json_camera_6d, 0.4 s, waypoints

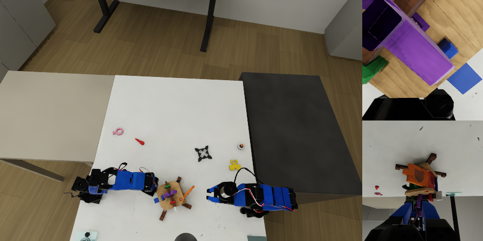R 99 257 638, -75 26 60, -8 88 -47, 15. L -118 282 763, -2 47 88, -42 80 -43, 14. Camera 824, 2 -47 -88
{"right": {"position": [0.099, 0.257, 0.638], "rotation": [0.651, 0.408, 0.640, -0.084, 0.876, -0.474], "gripper": 0.015}, "left": {"position": [-0.118, 0.282, 0.763], "rotation": [0.906, 0.382, -0.182, -0.423, 0.796, -0.434], "gripper": 0.014}}

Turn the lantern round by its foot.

{"right": {"position": [0.099, 0.257, 0.638], "rotation": [0.652, 0.408, 0.639, -0.084, 0.876, -0.475], "gripper": 0.014}, "left": {"position": [-0.106, 0.259, 0.776], "rotation": [0.763, 0.577, -0.291, -0.646, 0.668, -0.369], "gripper": 0.000}}
